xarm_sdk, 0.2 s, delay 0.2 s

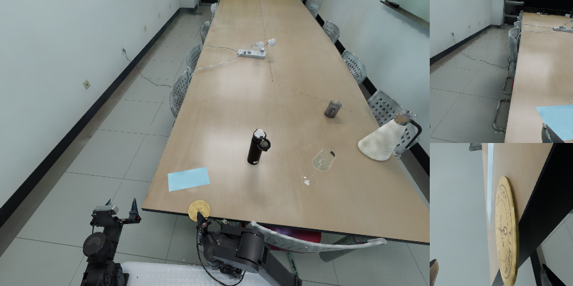R 237 28 18, 88 43 -18, -16 -8 -98, 77. L 241 320 160, 100 8 -3, 8 -100 3, 87. Camera -61 -41 860, 66 2 -75, 4 -100 1
right.set_servo_cartesian([236.9, 28.3, 18.3, -100.3, -0.2, -63.8])
right.set_gripper_position(747)
left.set_servo_cartesian([240.6, 319.7, 159.7, 133.0, -87.4, 51.9])
left.set_gripper_position(850)

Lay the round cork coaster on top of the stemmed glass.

right.set_servo_cartesian([239.7, 30.4, 17.7, -100.5, -0.1, -63.6])
right.set_gripper_position(92)
left.set_servo_cartesian([240.6, 319.6, 159.9, 132.4, -87.4, 52.4])
